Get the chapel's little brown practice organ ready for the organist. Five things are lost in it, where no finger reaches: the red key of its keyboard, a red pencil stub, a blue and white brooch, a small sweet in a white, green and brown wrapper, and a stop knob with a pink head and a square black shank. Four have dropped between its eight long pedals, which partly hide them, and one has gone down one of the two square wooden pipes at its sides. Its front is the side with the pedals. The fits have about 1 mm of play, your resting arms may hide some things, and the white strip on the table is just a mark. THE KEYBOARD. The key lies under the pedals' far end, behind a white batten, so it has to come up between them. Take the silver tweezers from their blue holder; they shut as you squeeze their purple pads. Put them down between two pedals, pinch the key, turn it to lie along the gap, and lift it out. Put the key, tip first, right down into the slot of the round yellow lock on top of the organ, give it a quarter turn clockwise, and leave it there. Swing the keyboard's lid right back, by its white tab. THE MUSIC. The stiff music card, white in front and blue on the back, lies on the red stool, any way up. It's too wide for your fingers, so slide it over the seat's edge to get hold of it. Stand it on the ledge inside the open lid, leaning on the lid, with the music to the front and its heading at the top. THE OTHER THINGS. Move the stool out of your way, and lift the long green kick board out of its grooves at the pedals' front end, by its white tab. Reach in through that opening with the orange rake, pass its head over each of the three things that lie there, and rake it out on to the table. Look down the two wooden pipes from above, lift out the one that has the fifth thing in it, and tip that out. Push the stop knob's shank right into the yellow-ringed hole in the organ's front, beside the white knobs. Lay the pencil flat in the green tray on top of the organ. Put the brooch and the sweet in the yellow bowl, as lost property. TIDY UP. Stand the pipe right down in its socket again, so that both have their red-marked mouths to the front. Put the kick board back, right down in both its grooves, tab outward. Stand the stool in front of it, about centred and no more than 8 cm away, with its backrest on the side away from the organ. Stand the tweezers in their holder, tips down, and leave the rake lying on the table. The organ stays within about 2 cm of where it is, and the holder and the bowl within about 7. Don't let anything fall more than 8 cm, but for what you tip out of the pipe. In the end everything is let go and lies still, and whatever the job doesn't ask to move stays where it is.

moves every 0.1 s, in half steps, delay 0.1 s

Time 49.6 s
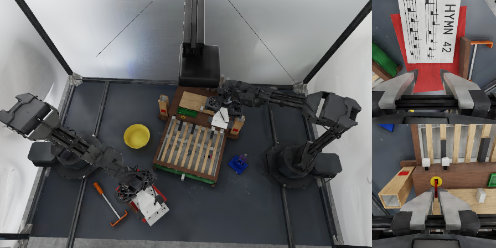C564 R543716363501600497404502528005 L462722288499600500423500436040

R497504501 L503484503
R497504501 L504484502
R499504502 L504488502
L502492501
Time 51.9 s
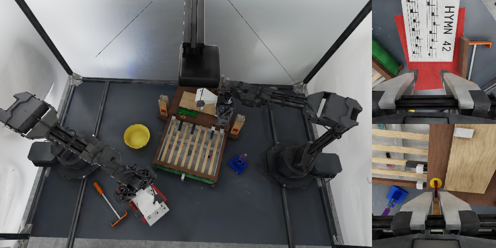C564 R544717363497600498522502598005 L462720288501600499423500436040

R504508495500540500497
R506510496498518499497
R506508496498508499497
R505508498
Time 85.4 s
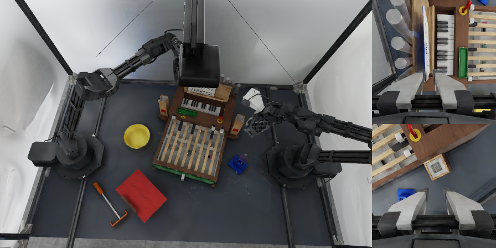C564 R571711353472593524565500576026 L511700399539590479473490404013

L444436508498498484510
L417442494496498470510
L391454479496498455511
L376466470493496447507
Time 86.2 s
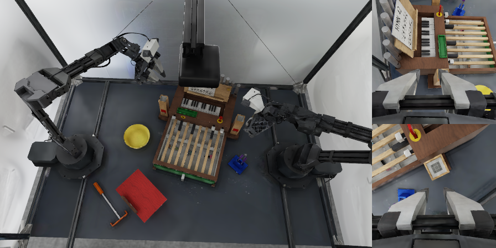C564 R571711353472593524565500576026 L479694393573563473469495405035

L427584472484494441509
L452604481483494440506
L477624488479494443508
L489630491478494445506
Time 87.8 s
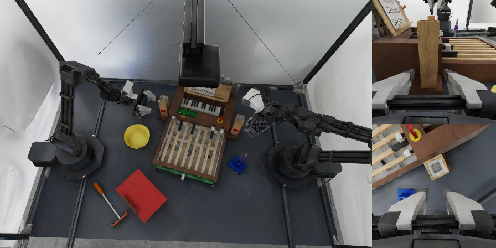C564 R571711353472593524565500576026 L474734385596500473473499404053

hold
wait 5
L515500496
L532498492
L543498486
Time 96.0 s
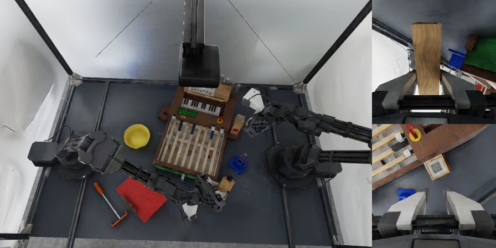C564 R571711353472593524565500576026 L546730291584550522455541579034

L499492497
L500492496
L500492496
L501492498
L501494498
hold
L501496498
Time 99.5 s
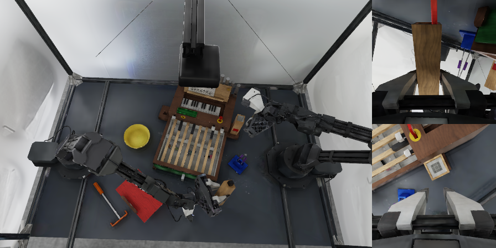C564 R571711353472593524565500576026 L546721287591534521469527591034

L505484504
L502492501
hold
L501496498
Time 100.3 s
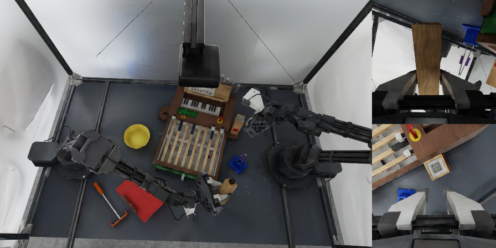C564 R571711353472593524565500576026 L547718288592533521469529591034

L463480534488478512490
L434470561479466523490
L412474575472458534490
L399482585464454541490
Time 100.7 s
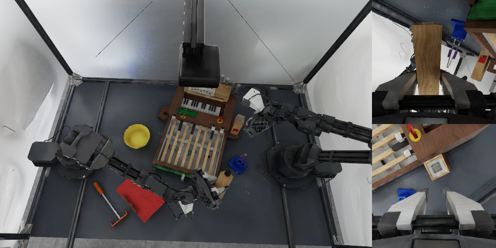C564 R571711353472593524565500576026 L540712294586541531454534582034

L397492595459452543490
L398506599453456547490
L398514597448458549490
R490496474502486496500 L401516592441462546490
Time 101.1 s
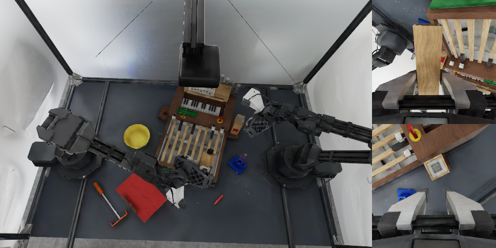C564 R571711353472593524565500576026 L524706310563568537426538556034

R479490449501474492500 L402516588438464543490
R463484410502452486500 L408518584432468536490
R453480388501440483500 L414520582429468532490
R448486375502432481500 L420522578425468526490
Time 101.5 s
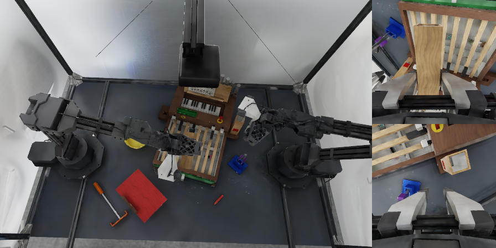C564 R568711343475595519549496587026 L508704327540590518409535524034

R448496375502432481500 L423524576425470522490
R451512374500430480500 L429522572423470512490
R451524378500432480500 L434522571423468506490
R454542381499432482500 L443520571423466497490
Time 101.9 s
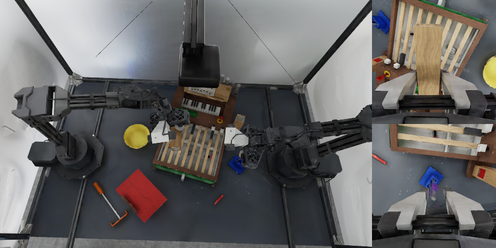C564 R559712321481598509507492599026 L496703342532593484405531492034

R455554384499432482500 L449520567423464492490
R457566389499432482500 L454522565424462484490
R458572392499432482500 L458522565426460479490
R459574399498436484500 L464524567429458473490
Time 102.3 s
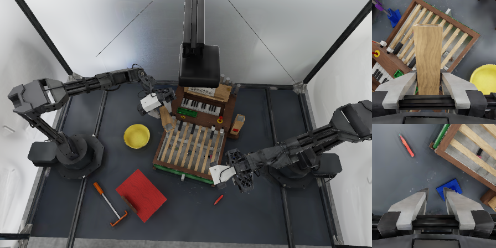C564 R551723301492600504464494593026 L486703357547577457414529459034

R462574403498438484500 L467530566428458471490
R473568431498460490500 L472534569431456468490
R486564461497480497500 L476538570435454465490
R492536483497492501500 L484548567435452463490
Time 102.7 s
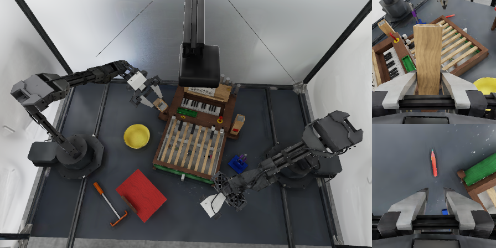C564 R546738287501600502436499577026 L480703370572548449433526430034

R495512491 L493556565435450463490
R502498496 L512574553437452464490
R502492496 L524588545440454463490
R502492496 L527592523456468476490
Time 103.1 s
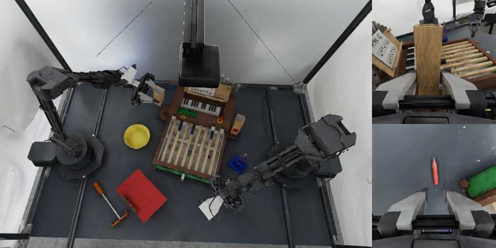C564 R545742286500600502435499576026 L480710381592513462461513409034

R503492497 L528590501471480487490
R503492497 L521582487482492496490
R502494496 L513578481487498501490
R501494498 L504556486490498502490
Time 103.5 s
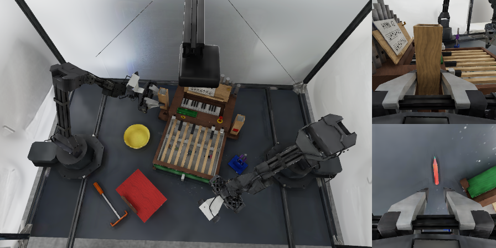C564 R545741286500600501434499575026 L484721384596500472472504404034

R500496500 L500538491491498500490
L500526491493498501490
L500524491493500501490
L500524491493500501490
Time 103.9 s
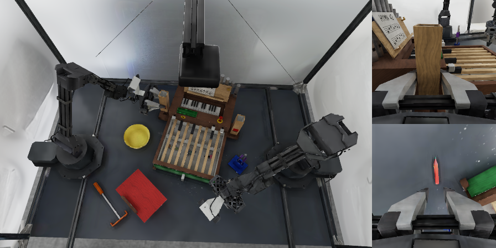C564 R545741285500600501434499575026 L484724384596500472472503404034

L500524489493500501490
L500518491
L501510494
L498508495
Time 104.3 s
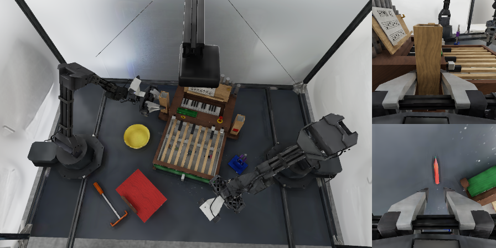C564 R545741285500600501434499575026 L484726383596500472472501404034

L498504495
L498504495
L499502497
L499504497
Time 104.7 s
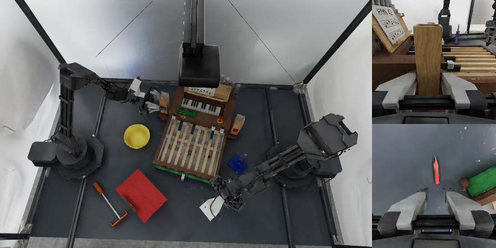C564 R545741285500600501434499575026 L484727383596500472472500404034

hold
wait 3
R490516493500496500500 L497498501499500497490
R480530485500492500500 L496498500498500495490
R481528487500492500500
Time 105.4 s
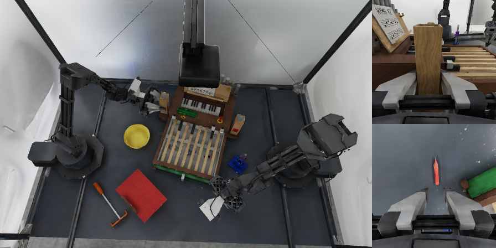C564 R544742285500600501433499575026 L484727382596499472472500404034

R485530489 L497502503
R487532490 L497504503
R487534490500496500500 L499506502
R491524492 L498504504
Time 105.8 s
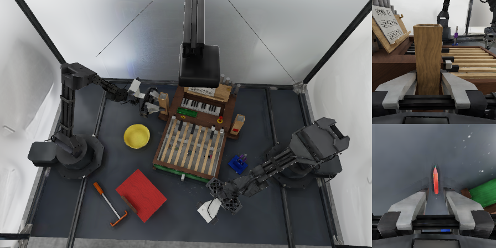C564 R543747284500600501432499573026 L484727382596497472472500404034

R491520492 L498504504
R492518492 L498504504
R494518493 L498504504
R494512493 L499506506
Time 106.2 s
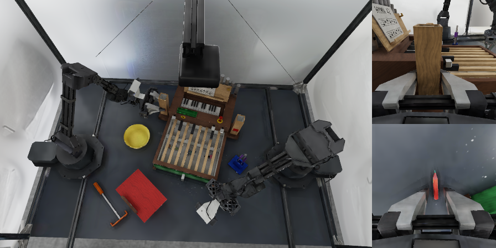C564 R542750284500600501431499573026 L484728382596497472472499404034

R496508494 L498508504
R496504494 L499512506
R498504495 L499514506
R496504494 L500514504
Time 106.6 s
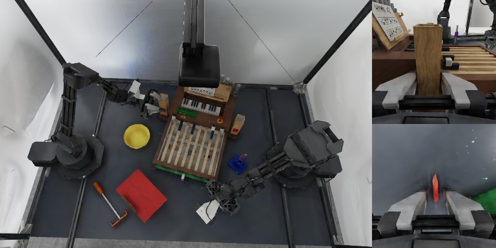C564 R542751284500600501431499573026 L484729382596496472472499404034

R497504497 L500512504
R500502496 L500510504
L501510503
L501508503
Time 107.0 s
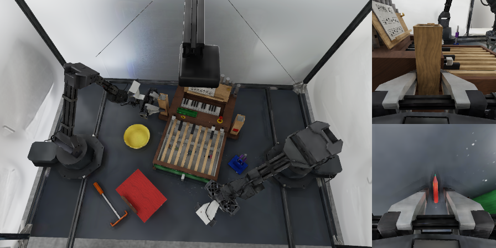C564 R541751283500600501431499572026 L483730382596496473473499404034

L502506501
hold
hold
hold
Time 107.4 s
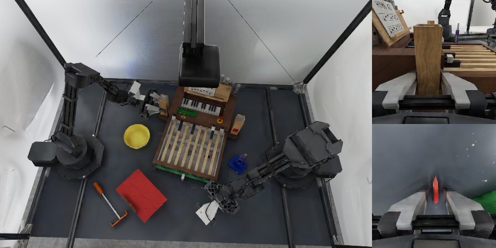C564 R541751283500600501431499572026 L484731382596497473473500404034

hold
R502504501500500500475 L500504500
R502504501500500500475 L500510500
R500504504500500500488 L500514500
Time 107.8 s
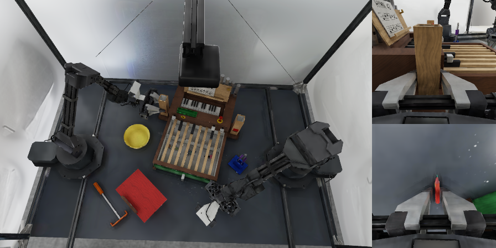C564 R542751282500600501430499572010 L484731382596497472472499404034

R499502506500502500495 L500514500
R499502506501502498495 L500508500
R499502506501502498495
R499502508 L500504500
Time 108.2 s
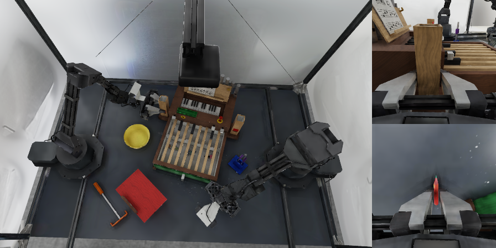C564 R542751282500600501430499571007 L484733382596497472472499404034

R499502508 L500504500
R499502508 L500504500502500501521
R499502506 L500504500500500500521
R499502508 L500504500500500500518
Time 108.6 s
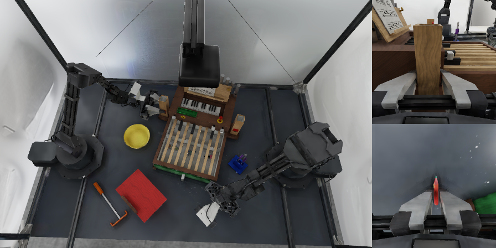C564 R542751282500600501430499571006 L484733382596497472472499404035

R499502508
R499502508 L502496501
R499502508 L502496501
R499502508 L502496501
R499476508 L499496502
R498452510
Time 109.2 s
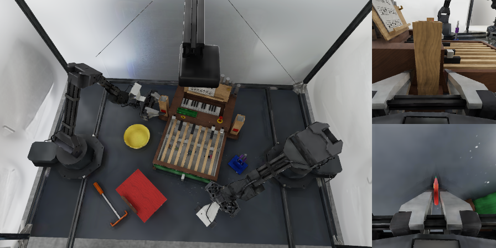C564 R542751282500600501430499571006 L484734382596497472472499404054

R485426535499514502495
R470408559498524504495
R462404586498534504495
R460402596498538504495
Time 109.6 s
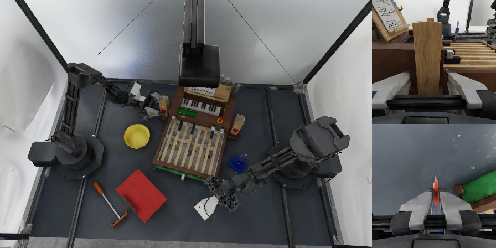C564 R540741288502600502435500576006 L484734382596497472472499404054

R458404602498540504495
R458404602498542504495
R458406606498542504495
R458408610498542505495
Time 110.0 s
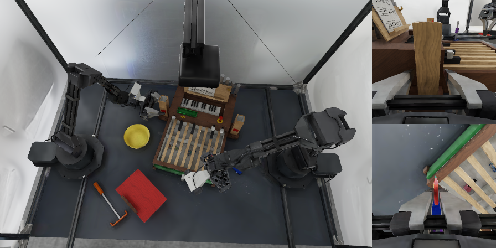C564 R533727305502600502454500589007 L484734382596497472472499404054

R458416617498542505495 L492498503
R457424619500544504495 L485498504
R456438625500544504495 L480500506
R455452627499542502495 L476500509
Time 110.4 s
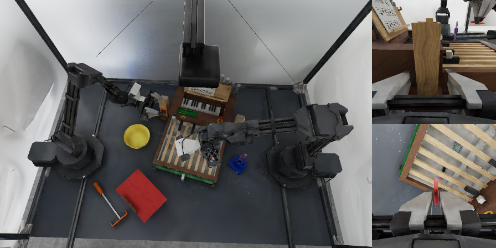C564 R526715325501600501477499597007 L483734382596497471471499404054

R456470631499542502495 L477500507
R455482633499542502495 L481500505
R455492633499542502495 L481500503
R455496633501540503495 L483500504
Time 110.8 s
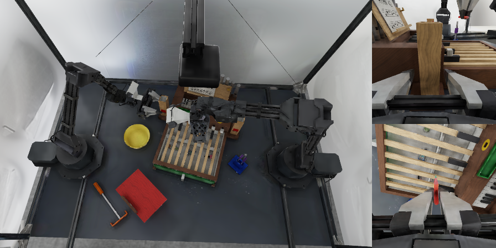C564 R518711347501600501501499600007 L480733384596496471471500404054

R458502630501540503495 L482500501
R458502626501540503495 L482500501
R473518586501526503495 L482500501
R487536549500514504495 L484498502
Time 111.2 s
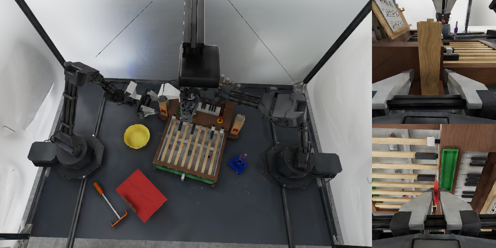C564 R510715369502600500523499597007 L479734384596496471471500404054

R496522518500506504495 L487498501
R499504506 L490498498
R505492504 L493498497
R507490505 L493498497
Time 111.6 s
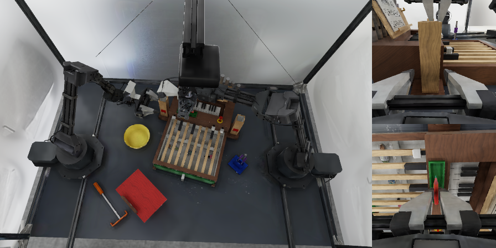C564 R508720372501600500526499597007 L477734384596496471471500404054

R505488502 L494498499
R505490502
R505490502
R505488504
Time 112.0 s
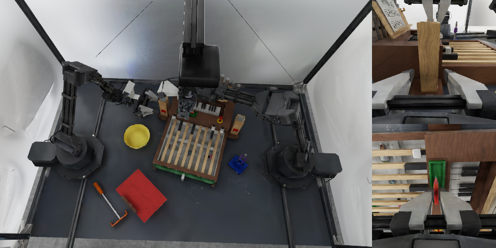C564 R509720372501600500527500596007 L477733384596497472472499404054

R504488502
R501486503
R499488502
R499494502
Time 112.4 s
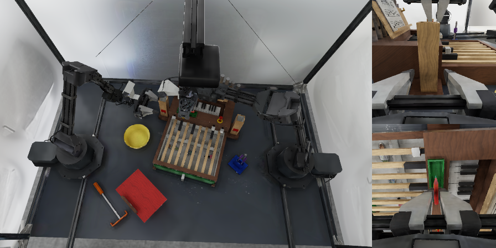C564 R509719372501600500527500596007 L477733384596497472472499404054

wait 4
L497500501
L493500501502500501500
L488498503
L486500503501500503500
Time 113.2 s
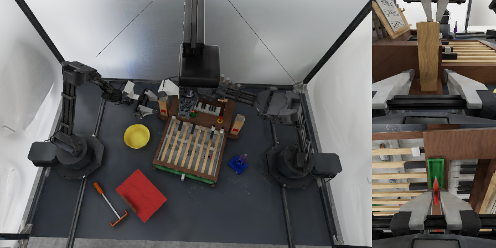C564 R509719372501600500527500596007 L476733384596497472472500404054

L487500501
L487502499500502504500
L487502499
L487502499
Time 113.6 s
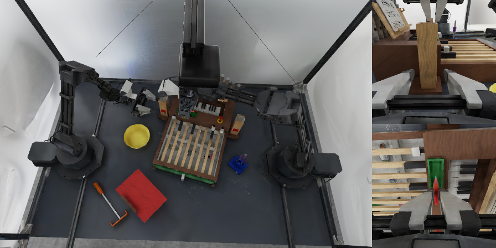C564 R509719372501600500527500596007 L473733385596498471471500404054

L483502499
L477504498500502504500
L474502500
L473502501499502506500
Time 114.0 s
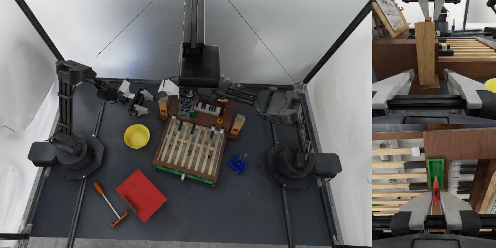C564 R509719373501600500527500596007 L470733384596499471471500404054

L469500480504508517500
L465498461507512529500
L462496446508516536500
L461498444508516536500
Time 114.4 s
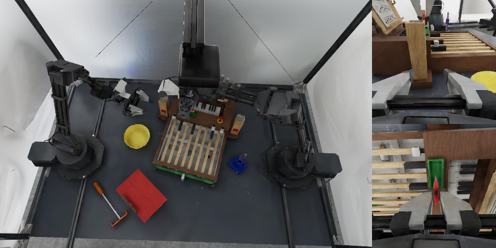C564 R509719373501600500527500596007 L465731381593511466466501406054

L447498422511524551500
L431496402516530564500
L432496387523534571494
L440500382530538572494
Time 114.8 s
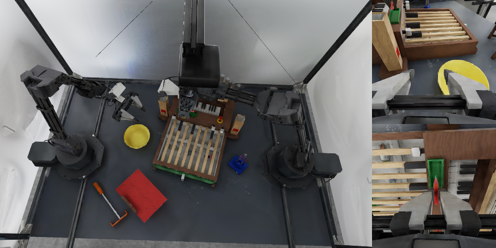C564 R509719373500600500527500596007 L456729369583536457455496411054

L450500375532540571494
L455498373533540569500
L460498371536536562495
L463498370537536555500
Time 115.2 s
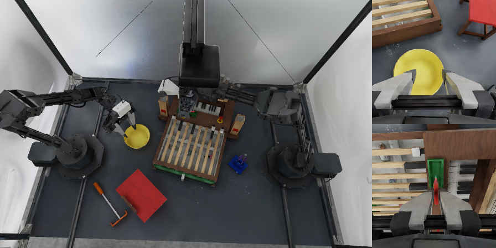C564 R509719373500600500527500596007 L446727345543577453439486422045

L460504371537532549495
L452508374538528543500
L441518385540522533495
L432524391542520525500
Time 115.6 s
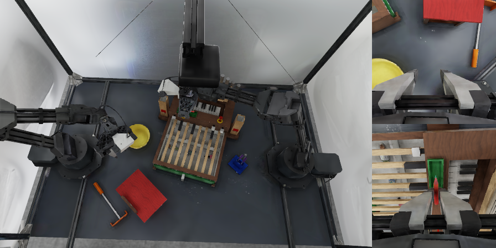C564 R509719373500600500527500596007 L437726322510594468432483429040

L420534404542518514494
L413540409539516506500
L409538414532512501494
L406534415525512498500
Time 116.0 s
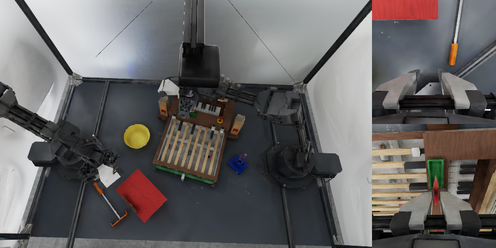C564 R509719373500600500527500596007 L422731305499600490429493430033

L436546441516510498500
L467562466509508500500
L493548486
L499526493
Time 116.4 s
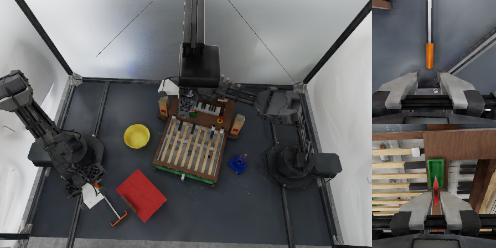C564 R509719373500600500527500596007 L412738295500600498426499433030

L501512494
L500510496
L502510496
L502508496
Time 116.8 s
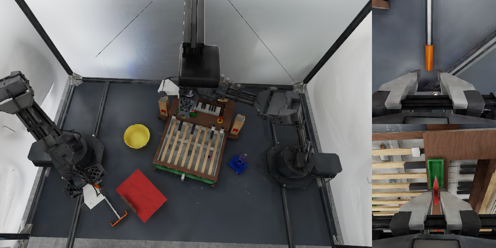C564 R509719373500600500527500596007 L411740295500600499426499433030

L502504495
L502502496
L502500496
L502498496
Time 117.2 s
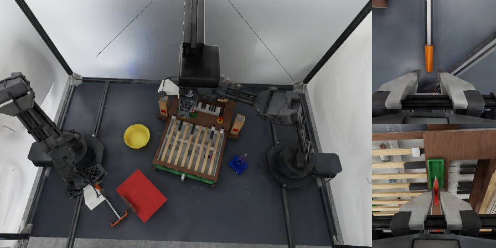C564 R509719373500600500527500596007 L411741295500600500426500433030

L502498496
L502498496
L502498496
L502498496
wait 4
R501508498 L507516494
R502516501 L513534490502502501500
